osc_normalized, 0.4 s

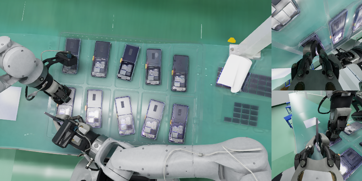R 222 255 73, 35 92 -16, 93 -37 -9, 7. L 294 253 20, -25 -38 -89, -31 -84 44, 0. Camera 234 11 847, 15 3 -99, 17 -98 0

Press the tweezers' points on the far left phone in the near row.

[0.017, -0.241, 0.208, -0.052, 0.198, 0.014, 1.00, 0.004, 0.003, 0.125, 0.000, -0.001, 0.000, 1.00]
